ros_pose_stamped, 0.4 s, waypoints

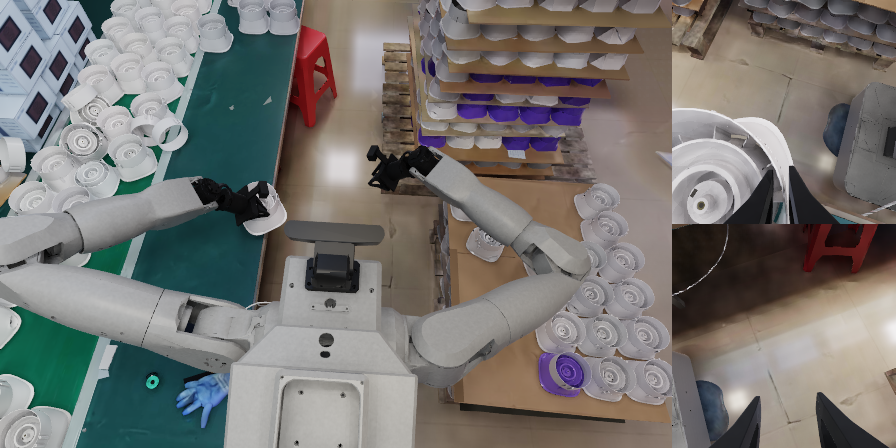R 578 -104 428, 22 61 -76, 94 -35 -1, 35. L 420 220 449, 20 -62 -76, -95 -30 -1, 10. Camera -187 -15 1496, 49 2 -87, 5 -100 1
right_pose: {position: {x: 0.5779, y: -0.1040, z: 0.4276}, orientation: {x: -0.771, y: -0.536, z: -0.281, w: 0.199}}
right_gripper: {position: 0.0347}
left_pose: {position: {x: 0.4201, y: 0.2203, z: 0.4490}, orientation: {x: 0.756, y: -0.556, z: 0.282, w: 0.200}}
left_gripper: {position: 0.0096}

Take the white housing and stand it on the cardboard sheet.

right_pose: {position: {x: 0.5771, y: -0.0287, z: 0.4530}, orientation: {x: -0.727, y: -0.595, z: -0.264, w: 0.219}}
right_gripper: {position: 0.0359}
left_pose: {position: {x: 0.4440, y: 0.1456, z: 0.4319}, orientation: {x: 0.704, y: -0.622, z: 0.257, w: 0.226}}
left_gripper: {position: 0.0000}
